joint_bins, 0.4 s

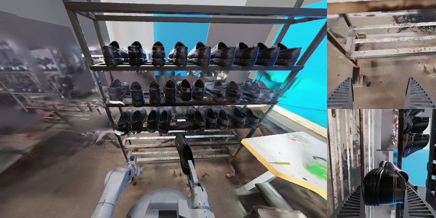R joints -95 -33 -47 -120 -76 -53 -26, 316 -128 -27, 98 1 -18, 18 2 98, 91. L joints 68 1 0 -103 0 54 0, 438 234 -281, 52 0 -86, -1 -100 -1, 119. Base. Camera 44 25 559, 84 0 -54, 0 -100 1

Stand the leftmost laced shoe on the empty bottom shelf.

140 133 128 136 131 132 132 106 128 128 128 128 128 128 128 252 128 128 128
